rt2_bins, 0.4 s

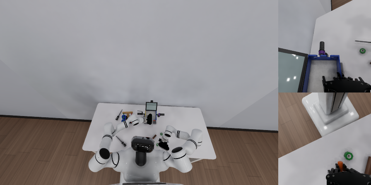R 201 -237 41, -3 1 -100, 50 86 -1, 14. L 413 -124 167, 37 -52 -77, -88 6 -46, 3. Camera -102 11 1281, 63 -1 -78, -1 -100 0

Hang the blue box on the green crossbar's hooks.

0 128 128 128 128 128 128 255 130 127 128 128 128 129 255
